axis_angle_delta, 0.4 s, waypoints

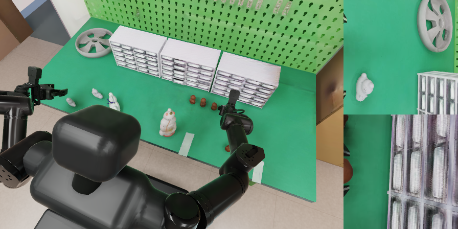R 679 -277 42, 70 4 -72, 6 -100 0, 37. L 354 591 187, 77 1 -64, 2 -100 1, 81. Camera -16 -218 1040, 46 20 -87, 39 -92 0

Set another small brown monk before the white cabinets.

right position: -0.1 0.1 -0.2; rotation: -0.35 0.55 0.76 0.3; gripper: 0.0
left position: 0.0 0.0 0.0; rotation: 0.79 -0.59 -0.17 0.2; gripper: 8.2
